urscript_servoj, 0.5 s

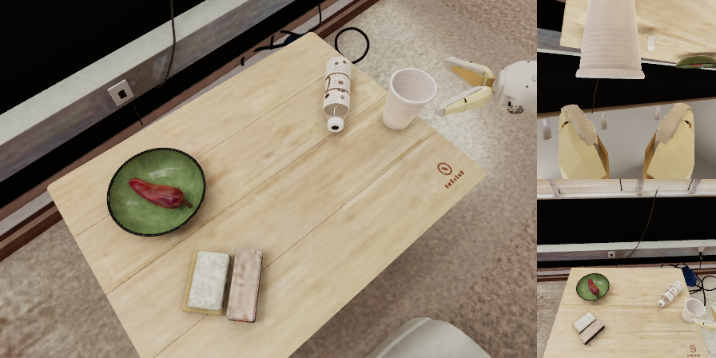R joints -87 83 93 72 -17 49 -70, 442 -378 170, 84 47 -28, -50 87 -2, 111. Camera 297 199 699, 35 -29 -89, -65 -76 -1
servoj([-1.5200, 1.4506, 1.6267, 1.2640, -0.2974, 0.8486, -1.2211])
rq_move(62)

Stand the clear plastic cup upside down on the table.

servoj([-1.5056, 1.6718, 1.6263, 1.0503, -0.2422, 0.9942, -1.4678])
rq_move(61)
